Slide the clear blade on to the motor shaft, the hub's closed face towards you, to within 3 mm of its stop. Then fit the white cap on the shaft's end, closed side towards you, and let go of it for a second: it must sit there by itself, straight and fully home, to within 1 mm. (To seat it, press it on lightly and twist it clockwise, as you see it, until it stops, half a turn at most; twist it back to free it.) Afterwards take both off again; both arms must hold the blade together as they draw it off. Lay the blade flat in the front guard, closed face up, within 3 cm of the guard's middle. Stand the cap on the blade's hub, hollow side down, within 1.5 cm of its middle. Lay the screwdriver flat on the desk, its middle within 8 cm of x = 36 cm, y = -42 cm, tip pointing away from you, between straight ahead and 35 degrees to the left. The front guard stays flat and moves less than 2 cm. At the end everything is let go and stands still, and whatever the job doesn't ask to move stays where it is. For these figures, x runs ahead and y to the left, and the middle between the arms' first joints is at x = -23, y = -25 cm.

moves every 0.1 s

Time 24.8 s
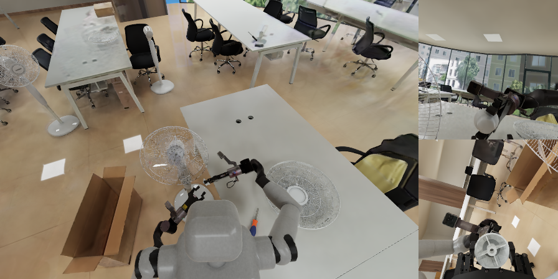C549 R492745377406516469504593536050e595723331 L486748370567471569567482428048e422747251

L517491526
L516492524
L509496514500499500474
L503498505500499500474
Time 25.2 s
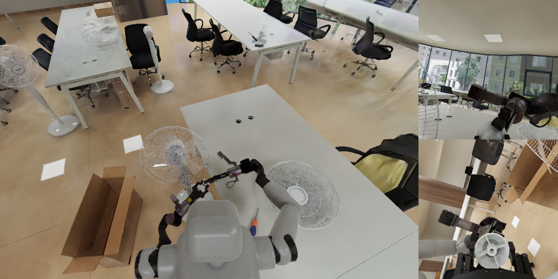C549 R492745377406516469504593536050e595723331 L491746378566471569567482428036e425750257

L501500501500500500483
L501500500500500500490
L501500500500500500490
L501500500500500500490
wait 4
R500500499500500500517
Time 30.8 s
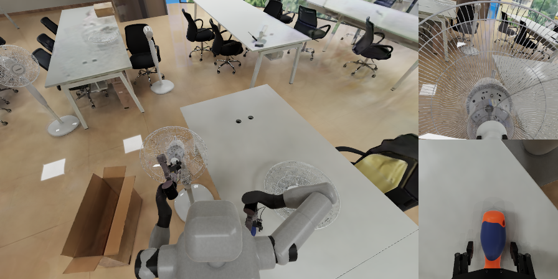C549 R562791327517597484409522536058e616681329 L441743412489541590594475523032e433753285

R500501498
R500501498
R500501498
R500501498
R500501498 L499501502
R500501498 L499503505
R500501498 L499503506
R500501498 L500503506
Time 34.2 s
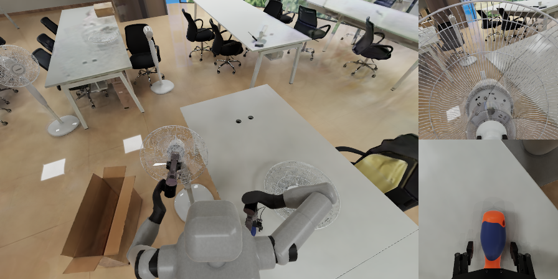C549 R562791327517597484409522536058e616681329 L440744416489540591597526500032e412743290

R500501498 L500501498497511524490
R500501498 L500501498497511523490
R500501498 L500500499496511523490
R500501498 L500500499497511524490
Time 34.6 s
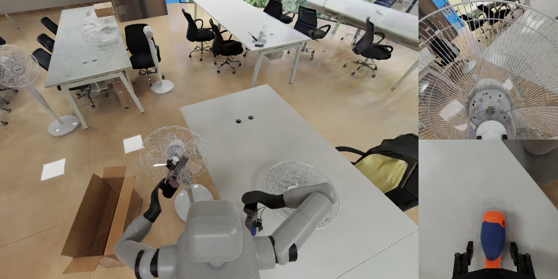C549 R562791327517597484409522536058e616681329 L440744415489541591581556484032e401733294

R500501498 L500499499497511523490
R500501498 L500499499497511523490
R500501498 L500499500497511524490
R500501498 L500499501497510524490
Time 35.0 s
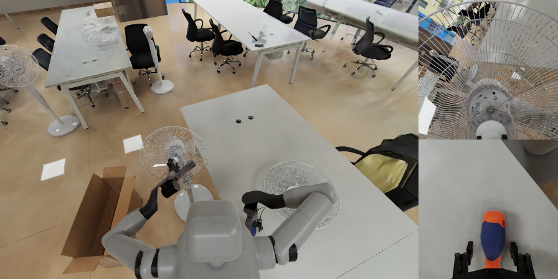C549 R562791327517597484409522536058e616681329 L440744415489541591555578471032e393721298

R500501498 L500500502497510523490
R500501498 L499500503497511523490e488464515
R500501498 L499501503497511523490e490465514
R500501498 L499500502497511523490
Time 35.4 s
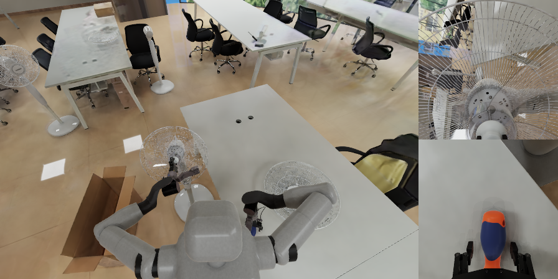C549 R562791327517597484409522536058e616681329 L440744416489541590521590461032e388708304

R500501498 L500499501497511523490
R500501498 L500499499497511523490
R500501498 L500498498497511523490
R500501498 L500498498497511523490
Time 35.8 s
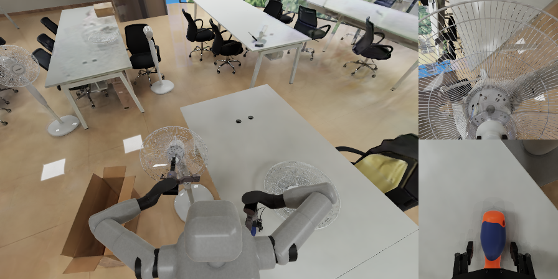C549 R562791327517597484409522536058e616681329 L440744415490542590484589457032e387696308

R500501498 L500499500497510523490
R500501498 L500500502497510523490
R500501498 L500501503497511523490
R500501498 L500501504497511523490
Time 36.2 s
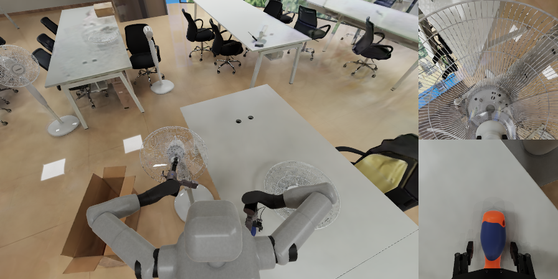C549 R562791327517597484409522536058e616681329 L440744416490542590450576459032e388687312

R500501498 L500501503497510523490e504486507
R500501498 L500500499497510524490e504487505
R500501498 L500501498497511523490
R500501498 L500500500500500500490
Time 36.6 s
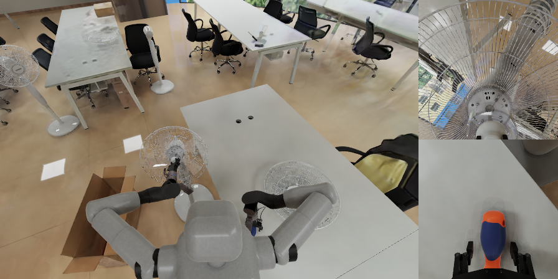C549 R562791327517597484409522536058e616681329 L440744415489542590426557464033e390681314

R500501498 L500500500500500500490
R500501498 L500500499500503505490
R500501498 L499499498500502503490
R500501498
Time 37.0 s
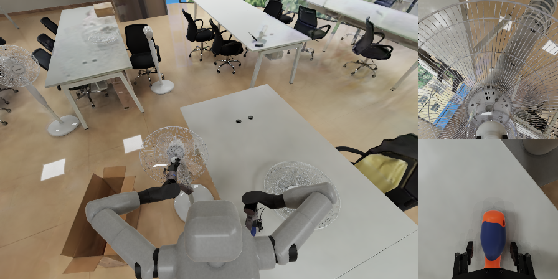C549 R562791327517597484409522536058e616681329 L440744415490542590425556465033e390681314

R500501498
R500501498 L500499498
R500501498
R500501498
R500501498
R500501498
R500501498
R500501498
R500501498
R500501498
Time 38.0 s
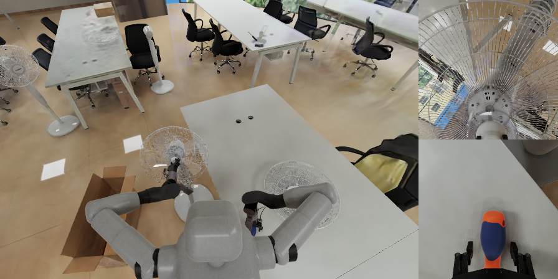C549 R562791327517597484409522536058e616681329 L440744415490542590425556465033e389681314

R500501498499499500464 L500499499500500500516
R500501498499499500464 L500499499500500500516
R500501499500500500476 L499500500500499500511
R500501500500500500488 L498500500
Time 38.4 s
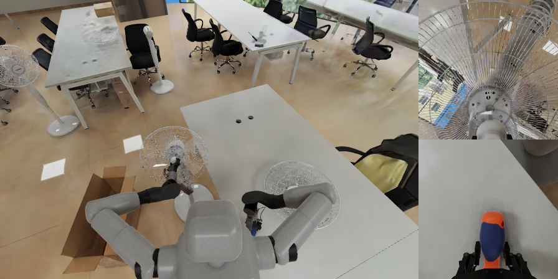C549 R562791327517597484409522535035e616681329 L440743415489542590425556465046e389681314

R500501499500500500488
R500501499500500500488
hold
R499489503500499500490
R499477506500498500490
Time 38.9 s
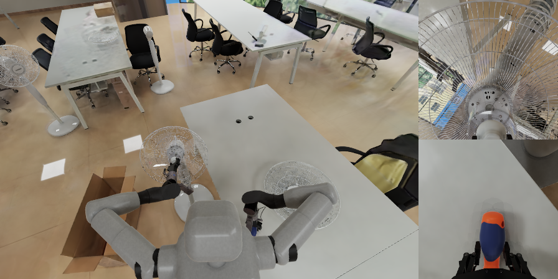C549 R562789327518597483409523534035e616681329 L440743415489542590425556465046e390681314

R494481523500495501490
R491492536500492502490
R489500553501489501490
R486502562501487501490
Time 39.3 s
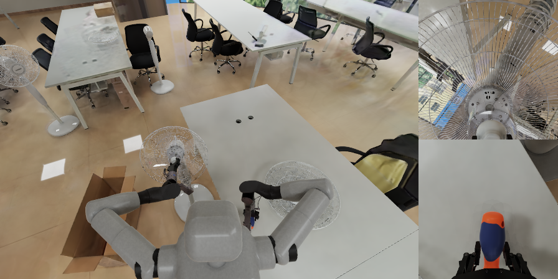C549 R559786342518597484405521522035e611678333 L440743415489542590425556465046e390681314

R484502567501485501490
R484501567501485501490
R483499567502485500490
R483498566502484500490
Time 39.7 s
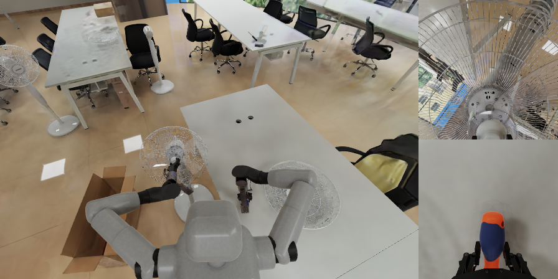C549 R553786369520597490402520500035e598678344 L440743415489542590425556465046e390681314

R482499565502484500490
R483499565502485499490
R482500561501486499490
R481500559501487498490
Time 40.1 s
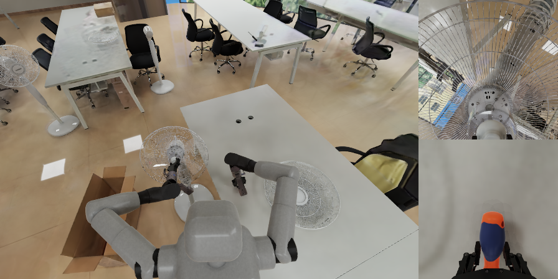C549 R547785395523597496405522478035e582681351 L440743415489542590425556465046e390681314

R483503549501489498490
R483505541501490498490
R489514524500494499490 L500501501
R493521511 L499501502
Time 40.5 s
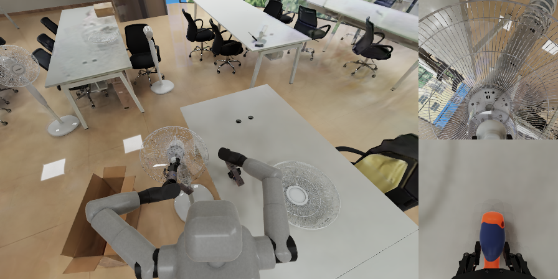C549 R542789409526597500409524467035e568688354 L440743415489542590425556465046e390681314

R497515502
R497505499
R498502499
R498501499
R498501498
R498502498
R498501498
R498501499
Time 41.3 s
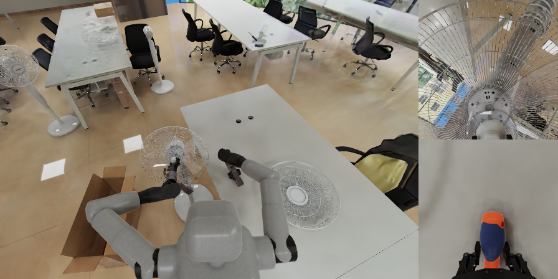C549 R542791410526597500409524467035e566691354 L440744415489542590425556465046e390681314

R498501499500500500514 L500500500500500500475
R498501498500500500514 L500500500500500500475
R499501499499499500511 L500500500500500500483
R498501499 L500500500500500500490
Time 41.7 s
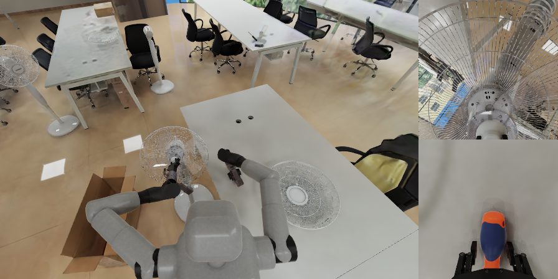C549 R542791410526597500409524467047e566691354 L440744415489542590425556465032e390681314

R499502498 L500500500500500500490
R499502498 L500500500500500500490
R499502498
R498487498501500500500 L500500500501497493490
R497472498 L500500500502494485490
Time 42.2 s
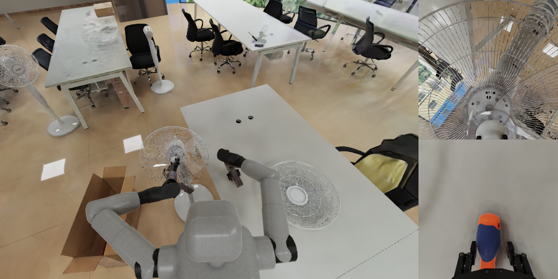C549 R540789408525597499409523466048e568689353 L440744415489542590430561463032e389683314

R508455505506500500500 L500500500503490478490
R517449508511500501500 L501500500503488474490
R525451507514500501500 L501500500504488473490
R528456506516500501500 L500500500504488472490
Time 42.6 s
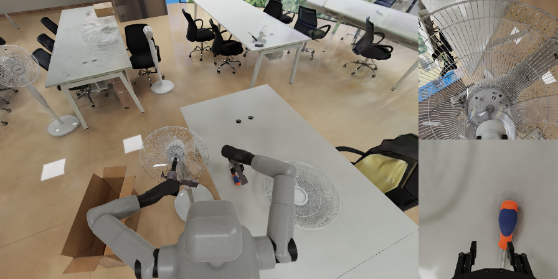C549 R547771410524596514409527470048e581676351 L440744415490542590465583457032e388692310

R524466504513500501500 L501500500504488472490
R518474503509500501500 L501500500504487473490
R510485503505501501500 L501500500504487473490
R505493502 L501500500504488472490e505540484
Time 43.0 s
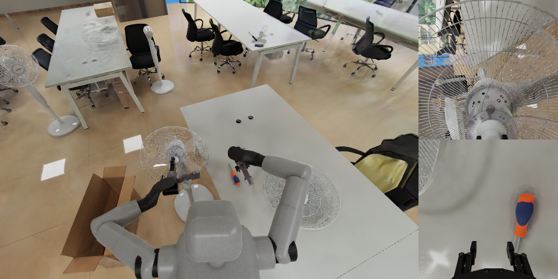C549 R552763411523594524408529474048e591670346 L440744415489542590509591459032e388704305

R502497502 L501500499504488472490e507541482
R502497502 L501499498504487472490
R502497502e497493500 L502498496503489476490
R502497502e496492500 L502497494503491480490
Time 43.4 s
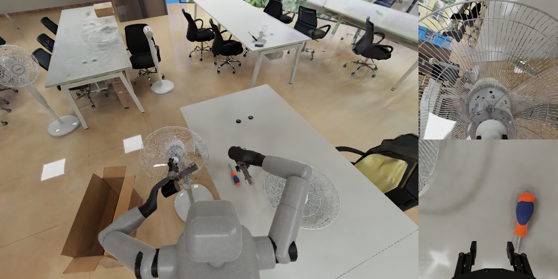C549 R553763411523594525408529474048e591669346 L440744414489542590548582468032e391718299

R501498502 L507494482501498490490
L511492471499503498490
L523503464494513503490
L535514461489521506490
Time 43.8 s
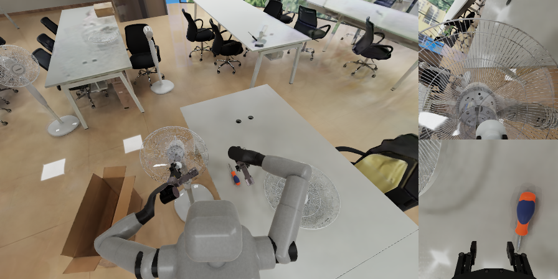C549 R553763411523594525408529474048e591668346 L448744402501547588547578458032e388717294

L543520467487524508490
L550523475487524509490
L554527485487523510490
L557528492486522510490
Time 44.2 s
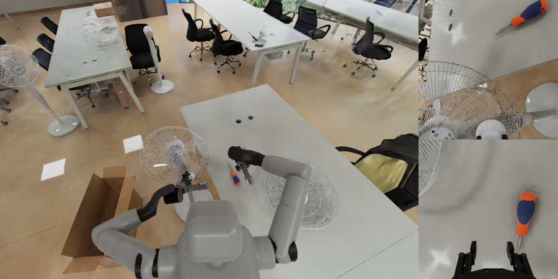C549 R553763411523594525408529474048e591668346 L468756392521566572518570431032e389709303

L558528498487521510490
L559528501488520511490
L559530500487520512490
L560529499486521513490
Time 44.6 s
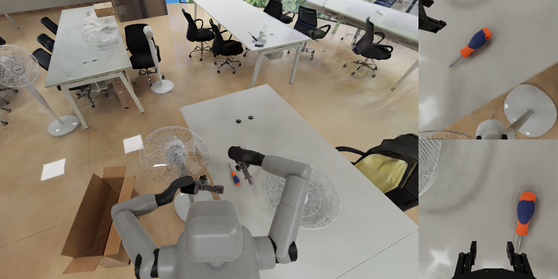C549 R553763411523594525408529474048e591668346 L492769390528583549485554417032e404706323

L558527494486522514490
L557525491487522515490
L551521485487522516490
L546518480487523516490
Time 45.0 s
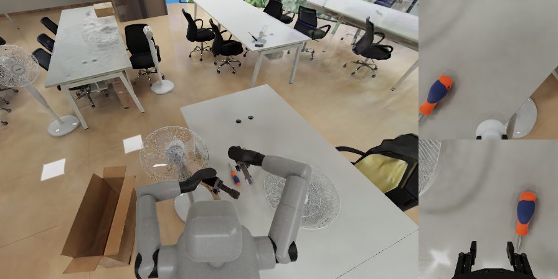C549 R553763411523594525408529474048e591668346 L514780384520596521448528419032e429701339

L539516481489520514490
L533516483491516513490
L520520490495510508490
L510524496498505504490
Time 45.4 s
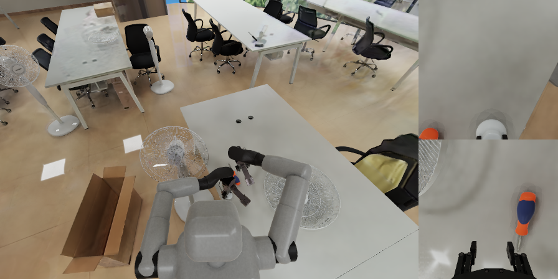C549 R553763411523594525408529474048e591668346 L526787378509599507430511429032e449699343

L501517499
L501506499
hold
hold
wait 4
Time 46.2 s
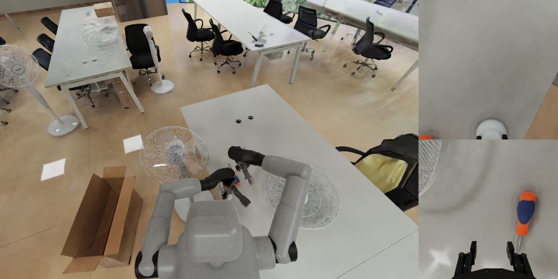C549 R553763411523594525408529474048e591668346 L526790378508599507430510430032e451701342

L499502499500500500520
L499502499500500500520
L499501500500500500515
hold
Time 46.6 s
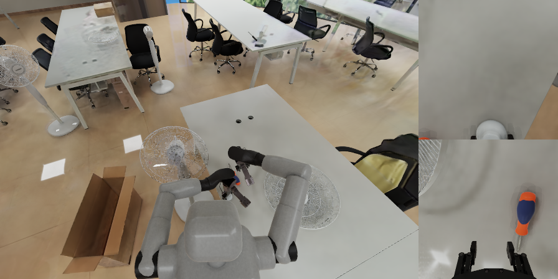C549 R553763411523594525408529474048e591668346 L526790377508599507430510430050e451701342

hold
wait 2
L497483499
L494467499500499498500
L481460505496493491500
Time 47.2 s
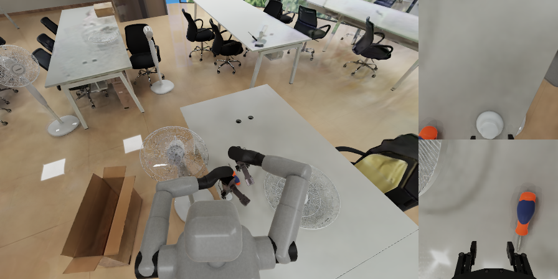C549 R553763411523594525408529474048e591668346 L524782377511599506431511428050e445698342

L468463509493488486500
R483498498502497507500 L456466514491484482500e432490488
R466496495504495514500 L453467514490483478500e431493480
R450493491505493522500 L448467518490481479500
